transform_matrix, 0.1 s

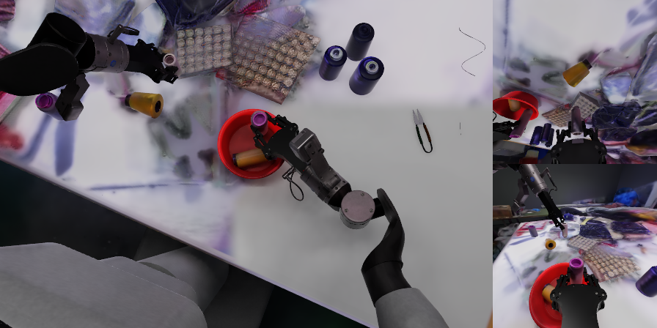R 397 -63 90, 41 89 -22, 91 -42 0, 31. L 435 165 135, 40 -25 -88, 54 84 0, 27. Camera 215 -142 856, 12 11 -99, 37 -93 -5
right matrix: 0.096 0.908 0.407 0.397 0.203 -0.419 0.885 -0.063 0.974 -0.002 -0.225 0.090; gripper: 0.031
left matrix: -0.745 0.537 0.395 0.435 0.474 0.843 -0.254 0.165 -0.470 -0.002 -0.883 0.135; gripper: 0.027

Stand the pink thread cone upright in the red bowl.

right matrix: 0.097 0.908 0.407 0.395 0.205 -0.418 0.885 -0.063 0.974 -0.002 -0.226 0.083; gripper: 0.018
left matrix: -0.745 0.537 0.396 0.435 0.473 0.844 -0.253 0.164 -0.470 -0.001 -0.883 0.135; gripper: 0.011
